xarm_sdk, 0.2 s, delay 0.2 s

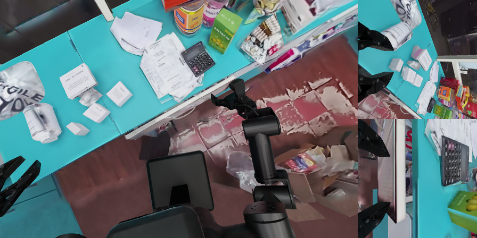R 489 -319 -88, 66 24 -71, 34 -94 0, 103. L 263 442 202, 74 -32 -59, -38 -93 2, 55. Camera 248 -69 769, 14 -1 -99, -16 -99 -1
right.set_servo_cartesian([488.7, -318.9, -87.5, -179.8, -44.5, 20.0])
right.set_gripper_position(850)
left.set_servo_cartesian([263.3, 442.3, 201.7, 177.7, -53.9, -20.3])
left.set_gripper_position(451)

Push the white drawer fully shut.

right.set_servo_cartesian([495.6, -316.8, -85.5, -180.0, -44.9, 20.2])
left.set_servo_cartesian([263.8, 442.0, 201.8, 177.7, -54.0, -20.3])
left.set_gripper_position(445)
